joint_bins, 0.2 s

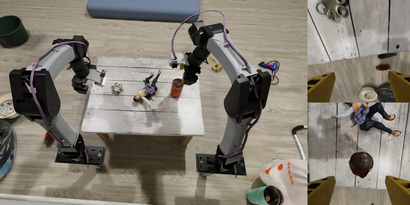R joints 20 112 107 -80 -20 -74, 346 -123 477, -5 34 -94, 100 10 -2, 74. L joints 1 99 76 -67 0 97, 311 314 407, 0 1 -100, -99 12 0, 78. Camera -138 -19 1137, 45 2 -89, 6 -100 1

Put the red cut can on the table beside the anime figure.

done
